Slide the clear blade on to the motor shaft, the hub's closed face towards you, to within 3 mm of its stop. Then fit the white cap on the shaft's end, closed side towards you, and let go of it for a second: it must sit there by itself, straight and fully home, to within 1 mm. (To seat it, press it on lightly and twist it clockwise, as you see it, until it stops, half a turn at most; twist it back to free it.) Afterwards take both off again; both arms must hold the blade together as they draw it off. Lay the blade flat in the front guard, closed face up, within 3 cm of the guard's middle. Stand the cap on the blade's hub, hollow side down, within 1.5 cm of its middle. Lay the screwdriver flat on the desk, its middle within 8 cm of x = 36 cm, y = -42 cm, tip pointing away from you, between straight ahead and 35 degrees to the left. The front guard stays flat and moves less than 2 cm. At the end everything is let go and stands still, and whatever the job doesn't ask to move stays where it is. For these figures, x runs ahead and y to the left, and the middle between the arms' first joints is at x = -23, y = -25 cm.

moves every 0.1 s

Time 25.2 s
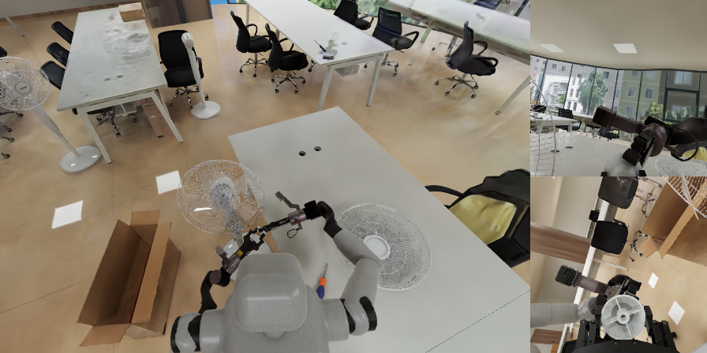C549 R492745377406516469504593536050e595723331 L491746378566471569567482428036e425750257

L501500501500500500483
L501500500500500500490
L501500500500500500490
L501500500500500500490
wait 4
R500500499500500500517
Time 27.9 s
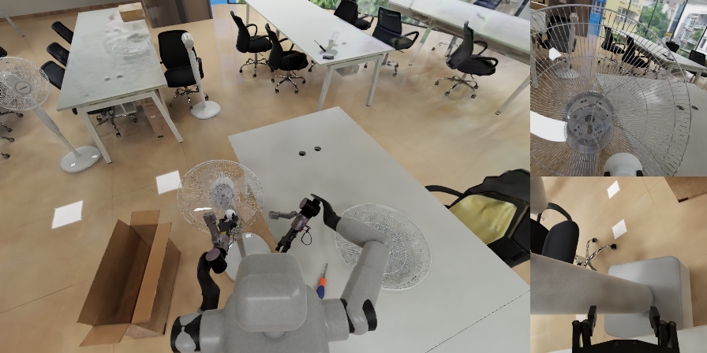C549 R513767357446561441486562577066e599700341 L451741398501533594596473509032e439755265

R518521475517478493500 L466488509490485501490
R519520474517477493500e503477504 L474489506494489500490e505501529
R522518475516477494500e504474503 L487495503497495500490e488499515
R526516476517476493500 L494497502
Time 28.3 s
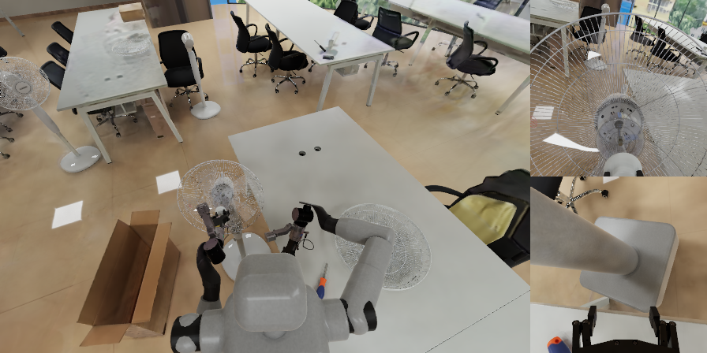C549 R521776347473579446464544582066e600693342 L443738400489541591594475523032e443755275

R529513476516477494500
R530511475514476496500 Le485498501
R533508476513475496500 Le482498500
R535506476513475496500e509475495
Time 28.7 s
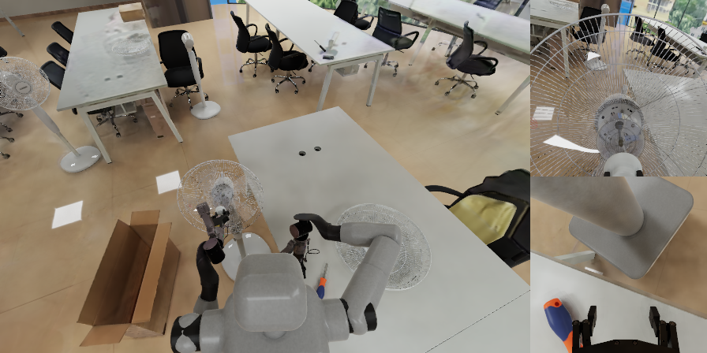C549 R534781338496591459439530573066e604687339 L442738400489541591594475523032e439755275

R538503476512475497494e512472492
R542500478512474496494
R541497480510476497494 Le485498500
R539494480507477498500 Le483497500
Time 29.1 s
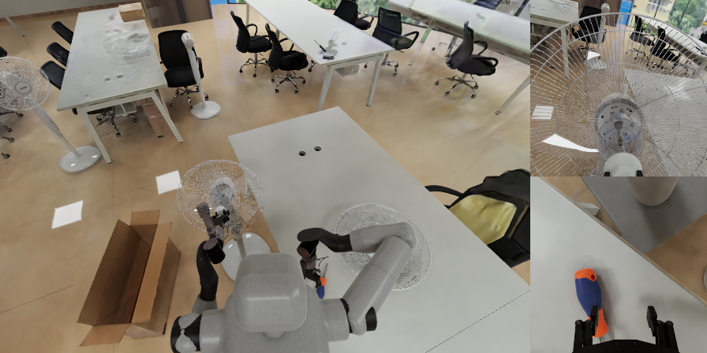C549 R551782330512596477417523550060e610678334 L442738400489541591594475523032e437755275

R531494485505483498500
R523495488504488499500
R512497494502494500500
R504499496
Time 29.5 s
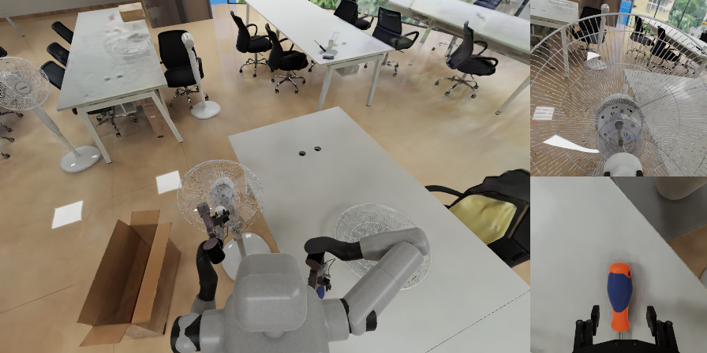C549 R558780326517597483410522538059e616676329 L442738400489541591594475523032e436754276

hold
hold
hold
hold
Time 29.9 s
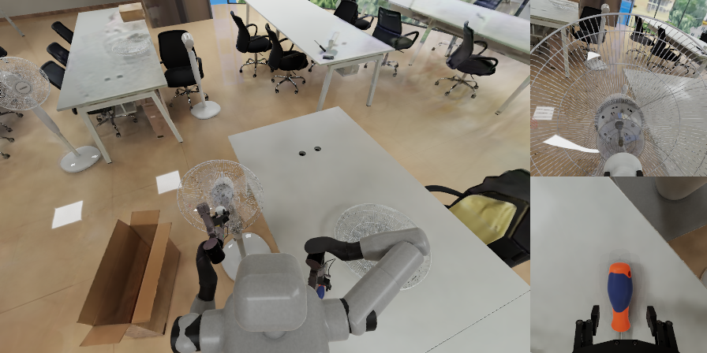C549 R558780326517597483410522538059e616676329 L442738400489541591594475523032e435754276

hold
R505512500500499500500 L498505515
R509525501500498500500 L496510530
R511528498499498499500 L495511531
R510526497 L496509527
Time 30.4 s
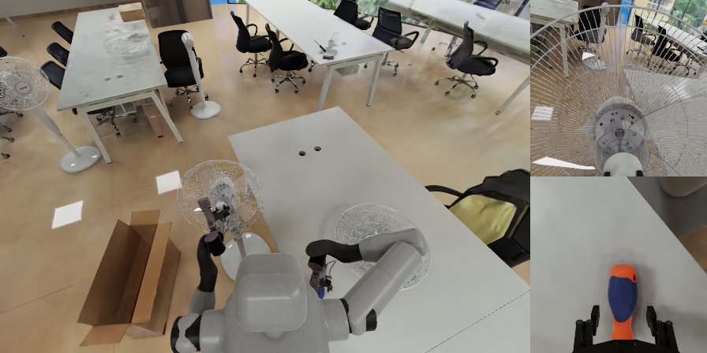C549 R561789327517597484409522536059e615678329 L441742410489541590594475523032e434753282

R505515498e502514498 L498505515
R502505498e504510496 L499501505
R500501498
R500501498
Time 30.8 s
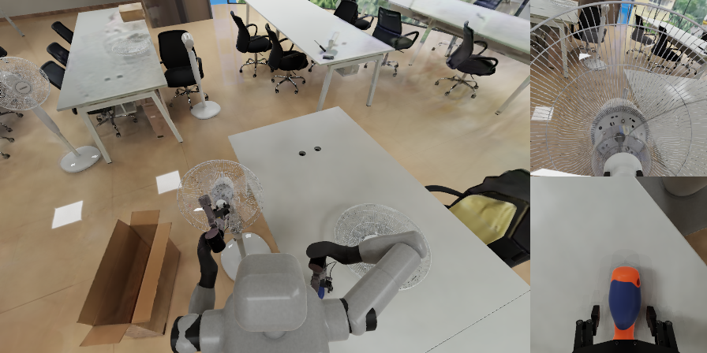C549 R562791327517597484409522536058e616681329 L441743412489541590594475523032e433753285

R500501498
R500501498
R500501498
R500501498
R500501498 L499501502
R500501498 L499503505
R500501498 L499503506
R500501498 L500503506
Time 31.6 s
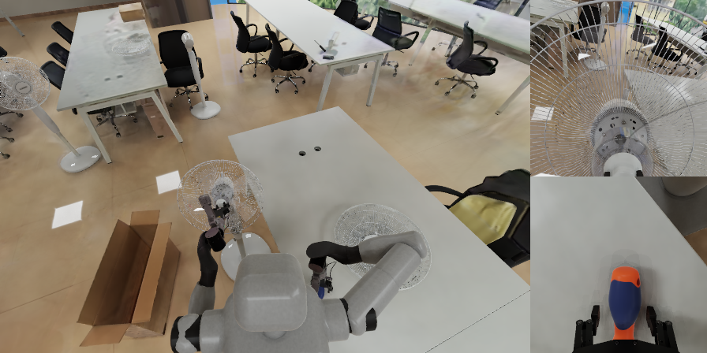C549 R562791327517597484409522536058e616681329 L440744414489541590594475523032e433753285

R500501498 L499503506
R500501498 L499503506
R500501498 L500500500
R500501498 L500500500
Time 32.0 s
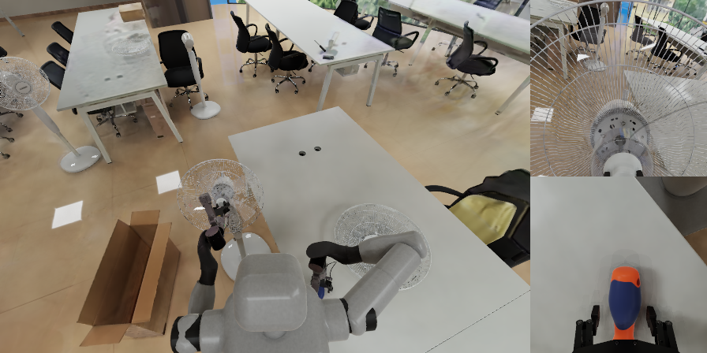C549 R562791327517597484409522536058e616681329 L440744415489541591594475523032e433752287

R500501498 L500500500
R500501498 L500500500
R500501498 L500500498
R500501498 L500500497
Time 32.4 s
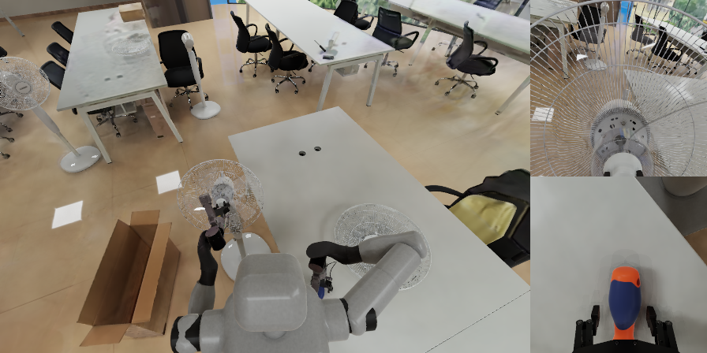C549 R562791327517597484409522536058e616681329 L440744415489541590594476523032e433753286

R500501498 L500499498
R500501498 L500499498
R500501498
R500501498
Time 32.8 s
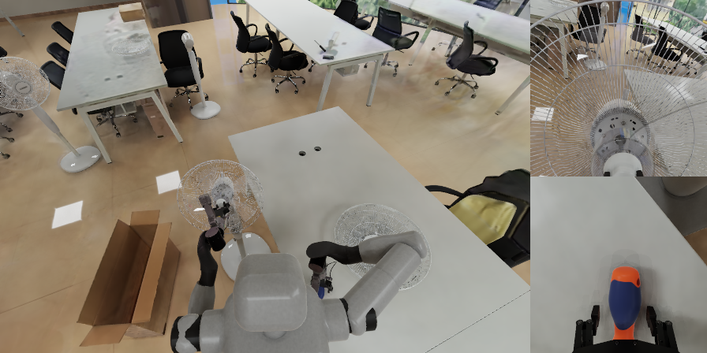C549 R562791327517597484409522536058e616681329 L440744414489541590594475523032e432752286

R500501498
R500501498
R500501498
R500501498 L500500501
R500501498
R500501498
R500501498
R500501498 L499503507500505510490
R500501498 L499503508498509519490
R500501498 L499503504497510523490
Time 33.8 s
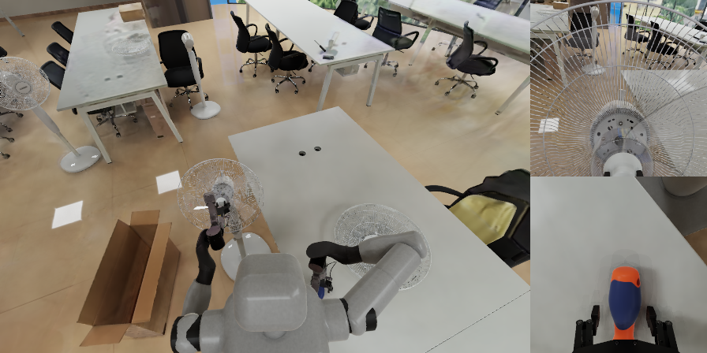C549 R562791327517597484409522536058e616681329 L440743416489540591598492516032e426750288

R500501498 L499503500496510524490
R500501498 L499503499496511524490
R500501498 L499502499496511524490
R500501498 L500502498496511524490
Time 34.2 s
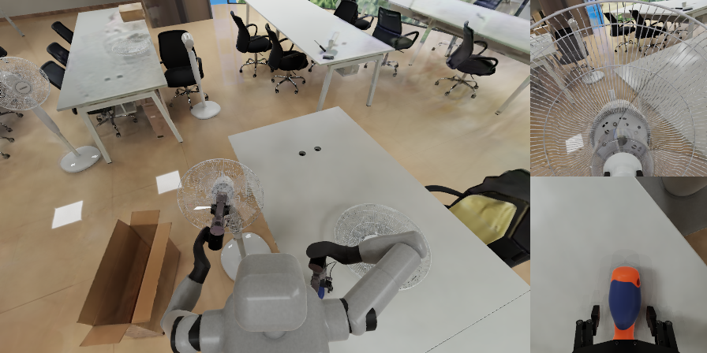C549 R562791327517597484409522536058e616681329 L440744416489540591597526500032e412743290

R500501498 L500501498497511524490
R500501498 L500501498497511523490
R500501498 L500500499496511523490
R500501498 L500500499497511524490
